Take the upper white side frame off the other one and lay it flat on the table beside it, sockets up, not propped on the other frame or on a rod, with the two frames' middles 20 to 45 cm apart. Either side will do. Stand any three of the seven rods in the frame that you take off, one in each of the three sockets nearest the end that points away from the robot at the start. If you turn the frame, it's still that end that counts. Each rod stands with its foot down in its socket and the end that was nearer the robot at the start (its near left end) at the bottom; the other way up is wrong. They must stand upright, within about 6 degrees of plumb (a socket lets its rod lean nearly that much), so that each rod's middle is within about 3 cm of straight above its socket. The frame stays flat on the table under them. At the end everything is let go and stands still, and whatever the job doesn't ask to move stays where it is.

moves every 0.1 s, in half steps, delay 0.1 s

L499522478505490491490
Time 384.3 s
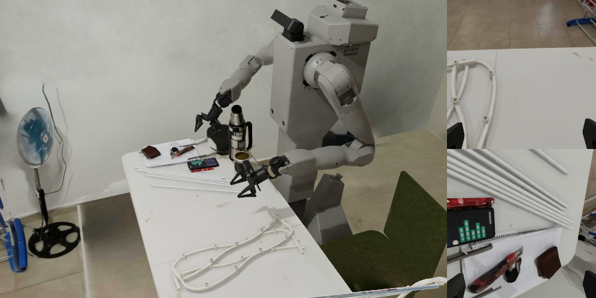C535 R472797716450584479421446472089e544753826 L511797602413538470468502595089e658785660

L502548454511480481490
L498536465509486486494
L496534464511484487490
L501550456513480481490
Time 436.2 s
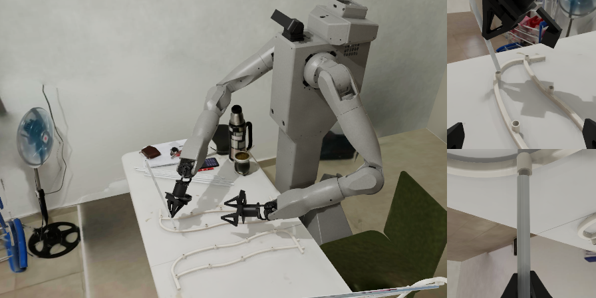C535 R441830595468575443587500451009e497751721 L498827603403515517517500599089e649771589

R507512498
R505506498
R504504499
R504504499
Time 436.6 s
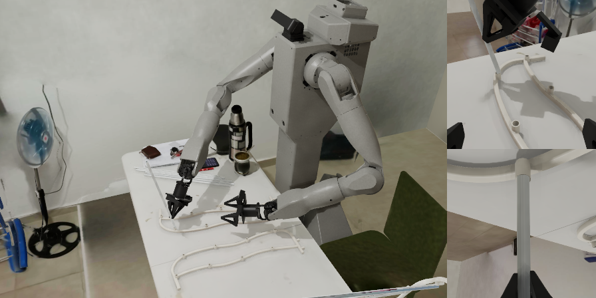C535 R442831595468575442587500451009e497751720 L498827603403515517517500599089e649771589

R504504499
R504502499
R504504499
R504504499
R504504499
R504502499
R504504499
R504504499
R504502499
R504504499
R504506499
R504508499
R503510497
R503512497
R504510499497500501491
R506508502494500504491
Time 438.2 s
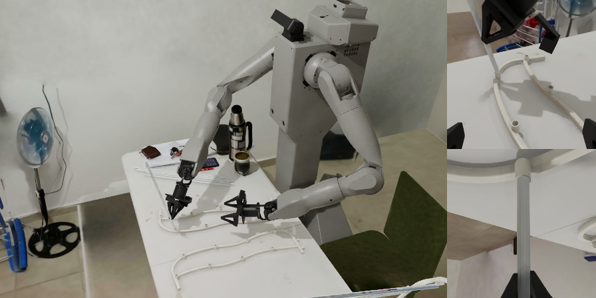C535 R441832594468575442587499451009e498752720 L498827603403515517517500599089e649771589

R509512510492500505491
R511514517492500504491
R509518522492500504491
R509518522492500504491
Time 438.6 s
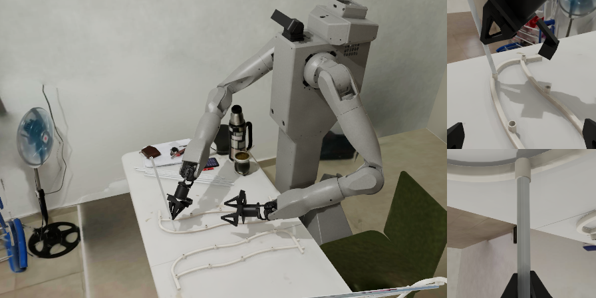C535 R442831594465569437587500451009e498753722 L498827603403515517517500599089e649771589

R508516520
R505512515497500501491
R504512512e507512509
R503512510
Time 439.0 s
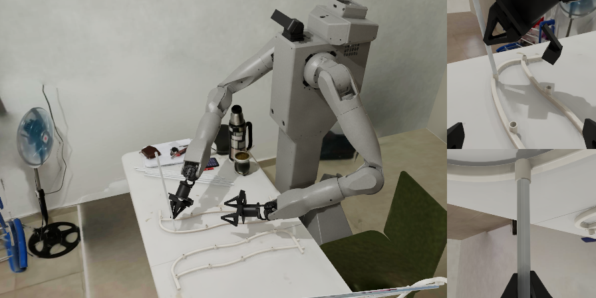C535 R443832595463565433588500452009e499755725 L498827603403515517517500599089e649771589

R504514508
R504510508
R506510506
R504510506
R504510508
R506510506
R504510506
R504510508
R504510506
R504510506
R504510506
R504508506
R507510509497500501491
R508512513492500504491
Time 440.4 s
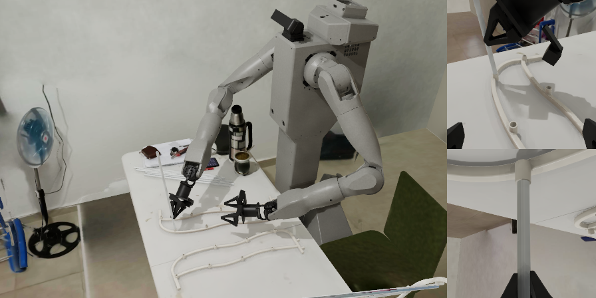C535 R443832595463564433588500452009e499756726 L498827603403515517517500599089e649771589

R507518517490502505491
R506522519492502505491
R505520515494500504491
R502520511
